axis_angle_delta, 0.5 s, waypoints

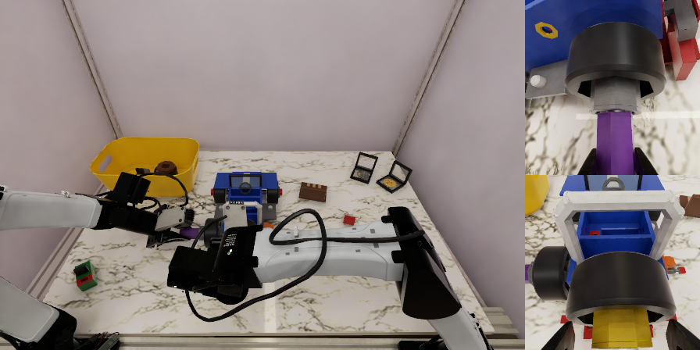R 191 46 140, 83 0 -56, 0 -100 1, 67. L 278 206 59, 23 -70 -67, -96 -4 -29, 28. Camera -161 -1 647, 76 0 -65, 0 -100 1

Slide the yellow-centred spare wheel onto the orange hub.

right position: -0.1 0.0 -1.0; rotation: -0.64 0.76 0.09 1.1; gripper: 6.6
left gripper: 0.0
